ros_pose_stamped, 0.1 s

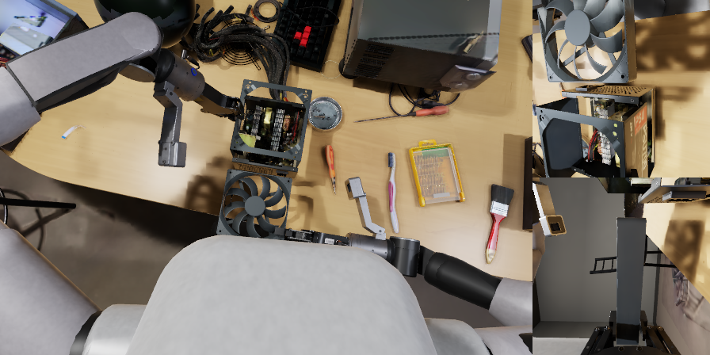R 147 -4 104, 12 99 0, 0 0 -100, 25. L 384 103 136, -2 -49 -87, 11 87 -49, 12. Camera 120 25 834, 19 1 -98, 5 -100 0
right_pose: {position: {x: 0.1467, y: -0.0041, z: 0.1037}, orientation: {x: -0.705, y: 0.043, z: -0.042, w: 0.706}}
right_gripper: {position: 0.0250}
left_pose: {position: {x: 0.3843, y: 0.1027, z: 0.1363}, orientation: {x: 0.057, y: 0.966, z: -0.251, w: 0.002}}
left_gripper: {position: 0.0120}

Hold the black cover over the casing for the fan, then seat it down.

right_pose: {position: {x: 0.1466, y: -0.0043, z: 0.1037}, orientation: {x: -0.705, y: 0.043, z: -0.042, w: 0.707}}
right_gripper: {position: 0.0000}
left_pose: {position: {x: 0.3822, y: 0.1029, z: 0.1362}, orientation: {x: 0.056, y: 0.966, z: -0.252, w: 0.001}}
left_gripper: {position: 0.0000}
